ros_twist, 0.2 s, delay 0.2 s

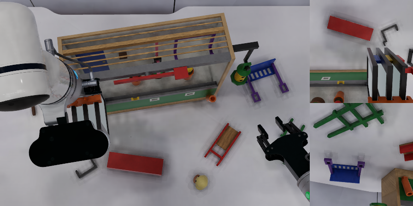R 321 -242 142, 82 28 -50, -38 92 -11, 34. L 361 139 277, 26 4 -97, -15 99 0, 14. Camera 156 4 868, 30 0 -96, -1 -100 0

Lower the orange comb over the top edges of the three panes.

right_twist: {linear: {x: 0.000, y: 0.000, z: 0.000}, angular: {x: 0.00, y: 0.00, z: 0.00}}
right_gripper: {position: 0.035}
left_twist: {linear: {x: 0.000, y: -0.002, z: -0.005}, angular: {x: 0.00, y: 0.00, z: 0.00}}
left_gripper: {position: 0.000}
